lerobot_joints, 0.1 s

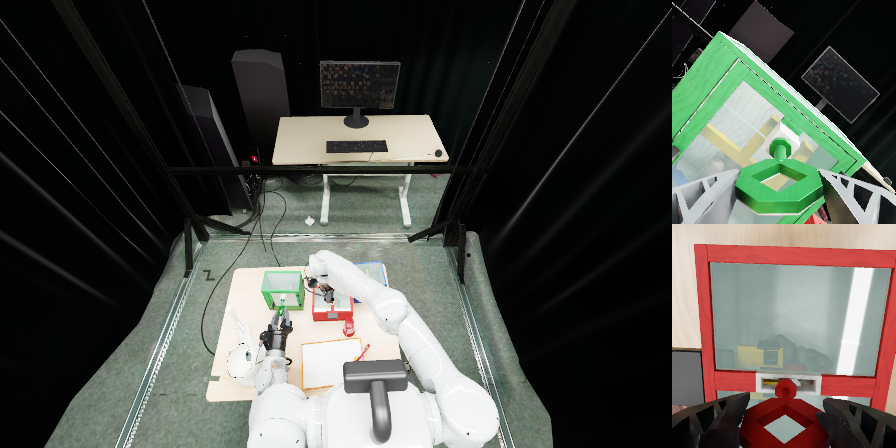R joints -11 -108 -15 -28 17 44 72, 477 88 145, -2 -7 -100, 100 0 -2, 42. L joints 122 -71 -95 -102 -61 -13 -16, 405 291 167, 100 -4 -1, -3 -76 65, 42. Camera -57 72 1274, 64 -1 -77, -3 -100 -1
{"right_j1.pos": -11.2, "right_j2.pos": -107.6, "right_j3.pos": -15.4, "right_j4.pos": -28.5, "right_j5.pos": 17.4, "right_j6.pos": 43.6, "right_j7.pos": 72.2, "right_grip.pos": 53, "left_j1.pos": 122.2, "left_j2.pos": -71.3, "left_j3.pos": -94.6, "left_j4.pos": -101.6, "left_j5.pos": -60.9, "left_j6.pos": -13.3, "left_j7.pos": -16.1, "left_grip.pos": 53}

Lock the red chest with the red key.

{"right_j1.pos": -9.8, "right_j2.pos": -106.3, "right_j3.pos": -15.2, "right_j4.pos": -30.8, "right_j5.pos": 17.5, "right_j6.pos": 44.9, "right_j7.pos": 72.6, "right_grip.pos": 0, "left_j1.pos": 122.2, "left_j2.pos": -71.3, "left_j3.pos": -94.6, "left_j4.pos": -101.6, "left_j5.pos": -60.9, "left_j6.pos": -13.3, "left_j7.pos": -16.1, "left_grip.pos": 0}
